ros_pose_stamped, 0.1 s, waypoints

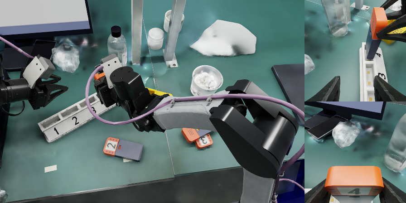R 427 28 130, 81 43 -40, 47 -89 -1, 53. L 413 157 142, 42 -77 -49, -88 -48 0, 37. Camera -1 -1 707, 49 -15 -86, -16 -98 8
right_pose: {position: {x: 0.4272, y: 0.0280, z: 0.1297}, orientation: {x: -0.814, y: -0.197, z: -0.529, w: 0.136}}
right_gripper: {position: 0.0527}
left_pose: {position: {x: 0.4135, y: 0.1569, z: 0.1418}, orientation: {x: 0.741, y: -0.441, z: 0.437, w: 0.258}}
left_gripper: {position: 0.0374}

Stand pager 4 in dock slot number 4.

right_pose: {position: {x: 0.4265, y: 0.0291, z: 0.0943}, orientation: {x: -0.829, y: -0.209, z: -0.503, w: 0.127}}
right_gripper: {position: 0.0113}
left_pose: {position: {x: 0.4135, y: 0.1573, z: 0.1421}, orientation: {x: 0.741, y: -0.440, z: 0.437, w: 0.258}}
left_gripper: {position: 0.0379}
